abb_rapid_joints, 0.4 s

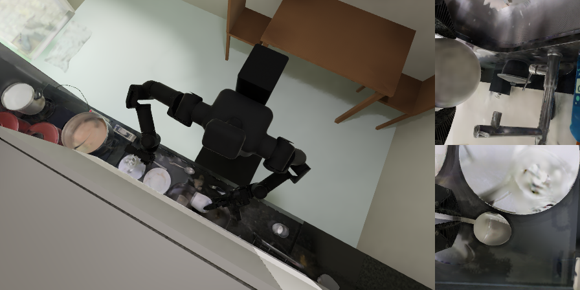R joints 16 -71 17 -122 -147 -35 -69, 284 -429 16, 2 -15 -99, -100 -7 -1, 8. L joints 21 31 -17 -116 118 19 5, 374 22 131, 67 -72 -18, 27 0 96, 90. Camera 280 71 1357, -22 -12 -97, -47 88 0
T_ROB_R: MoveAbsJ [16.4,-71.3,16.9,-122.0,-147.1,-34.9,-69.3], vmax, fine, tool0;
T_ROB_R: g_MoveTo 7.8;
T_ROB_L: MoveAbsJ [20.8,31.2,-16.9,-116.5,117.7,18.7,5.4], vmax, fine, tool0;
T_ROB_L: g_MoveTo 89.6;

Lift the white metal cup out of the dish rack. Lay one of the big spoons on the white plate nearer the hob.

T_ROB_R: MoveAbsJ [27.8,-78.6,6.0,-128.9,-153.7,-39.0,-67.1], vmax, fine, tool0;
T_ROB_R: g_MoveTo 0.0;
T_ROB_L: g_MoveTo 49.8;
